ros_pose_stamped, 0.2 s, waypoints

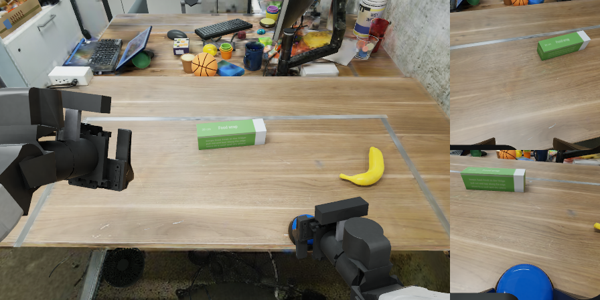R 326 -177 36, 89 20 -42, 22 -98 0, 74. L 347 238 224, 74 -16 -66, -21 -98 1, 74. Camera 10 24 649, 69 0 -73, 0 -100 0
right_pose: {position: {x: 0.3255, y: -0.1767, z: 0.0362}, orientation: {x: -0.837, y: -0.091, z: -0.536, w: 0.061}}
right_gripper: {position: 0.0740}
left_pose: {position: {x: 0.3468, y: 0.2383, z: 0.2244}, orientation: {x: 0.905, y: -0.094, z: 0.412, w: 0.047}}
left_gripper: {position: 0.0740}

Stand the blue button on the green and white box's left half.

right_pose: {position: {x: 0.3215, y: -0.1778, z: 0.0340}, orientation: {x: -0.840, y: -0.086, z: -0.533, w: 0.059}}
right_gripper: {position: 0.0739}
left_pose: {position: {x: 0.3469, y: 0.2383, z: 0.2240}, orientation: {x: 0.905, y: -0.094, z: 0.412, w: 0.047}}
left_gripper: {position: 0.0735}
